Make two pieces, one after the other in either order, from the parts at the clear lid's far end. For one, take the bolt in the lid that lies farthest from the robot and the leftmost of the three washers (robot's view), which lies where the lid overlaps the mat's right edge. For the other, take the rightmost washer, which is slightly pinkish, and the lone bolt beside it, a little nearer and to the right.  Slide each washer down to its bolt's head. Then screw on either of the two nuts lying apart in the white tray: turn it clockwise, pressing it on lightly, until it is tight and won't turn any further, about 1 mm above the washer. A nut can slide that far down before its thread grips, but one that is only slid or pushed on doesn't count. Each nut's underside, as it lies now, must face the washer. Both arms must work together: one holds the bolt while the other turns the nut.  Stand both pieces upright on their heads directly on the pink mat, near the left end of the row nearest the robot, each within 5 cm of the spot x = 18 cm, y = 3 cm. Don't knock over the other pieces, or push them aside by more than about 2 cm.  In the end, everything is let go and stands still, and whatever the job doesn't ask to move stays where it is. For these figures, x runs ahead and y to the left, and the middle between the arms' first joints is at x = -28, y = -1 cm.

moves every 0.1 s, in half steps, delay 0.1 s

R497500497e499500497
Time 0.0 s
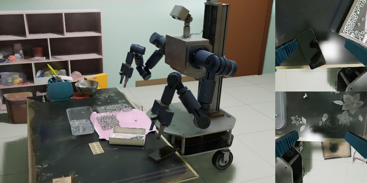C520 R471687801473596490464500593092e509665849 L525686594471596493467497594092e589667594

R494508487499502497500e496502488
R484510479498506495500e491504479
R473512469496508494500e484504468
R467516458495508492500e480502461
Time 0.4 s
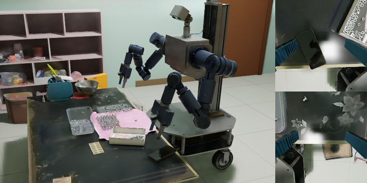C520 R468688798474596490467501595092e508665846 L525686594471596493467497594092e589667594

R461518449495510492500e477500453
R455518443495512492500e473498445
R453518438495512490500e472496438
R453518431496512488500e470492431
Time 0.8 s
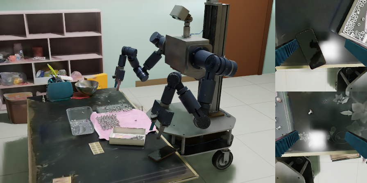C520 R458691788479597488477507597092e502665836 L525686594471596493467497594092e589667594

R453518427496512488500e469488429
R456518424496512488500e471482428
R459518421498512489500e473478424
R463516420500510489500e474474422
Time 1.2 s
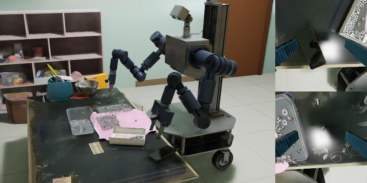C520 R447695773486598487488512599092e496661821 L525686594471596493467497594092e589667594

R471514423502508490500e477468423
R477514425504506489500e479464424
R482512427506504489500e482462427
R489508432505504491500e487462431
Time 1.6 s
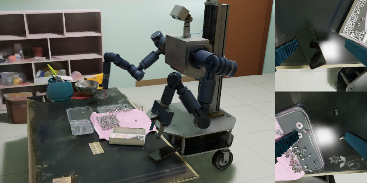C520 R440698758493599489496511599092e491654805 L525686594471596493467497594092e589667594

R494508440507504494500e493464438
R498508448508502495500e496464443
R502506454508500495500e498464448
R504504461508500496500e500468455
